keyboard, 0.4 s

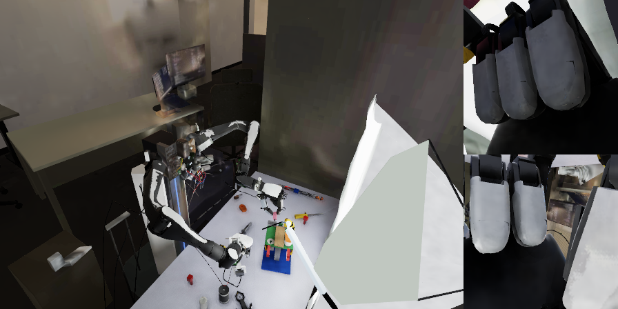R 9 1053 811, -47 83 31, -56 -1 -83, 27, tips 33 101 75, 35 48 79, 22 77 10, 38 76 -3, 52 74 -17. L 214 951 979, 6 60 -80, 93 -32 -17, 14, tips 33 -89 73, 34 -48 74, 21 -71 12, 36 -70 -1, 51 -70 -13. Camera 1092, 0 53 85, 100 0 0

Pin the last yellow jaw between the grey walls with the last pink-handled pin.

R> a10 f8 w7 z6 L> x14
